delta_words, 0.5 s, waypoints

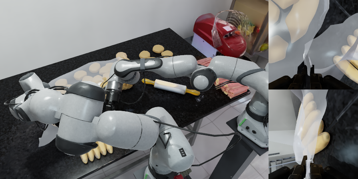R -141 998 727, -15 45 -88, 7 89 45, 10. L -385 999 690, 25 96 -10, 88 -27 -38, 9. Camera 1057, 0 72 70, 100 0 0

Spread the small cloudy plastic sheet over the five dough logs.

R down 1 away 1 tipaway 0 close 10 L right 0 tipaway 0 close 9
